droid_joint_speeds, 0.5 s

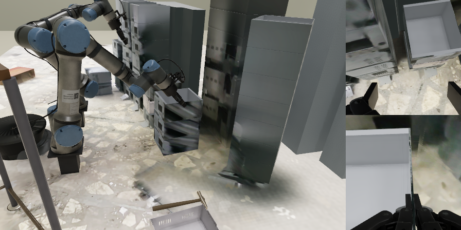R joints -73 -101 -121 -8 84 8, 635 -227 328, 64 9 -77, 11 -99 -2, 5. L joints -46 -53 -112 -84 71 41, 374 307 565, 49 1 -87, -2 -100 -2, 88. Camera 244 -1444 910, 23 86 -45, 97 -24 3

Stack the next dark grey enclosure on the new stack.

[0.02, 0.20, -0.01, -0.18, -0.03, 0.01, 0.45, 0.00, 0.00, 0.00, 0.00, 0.00, 0.00, 0.00]
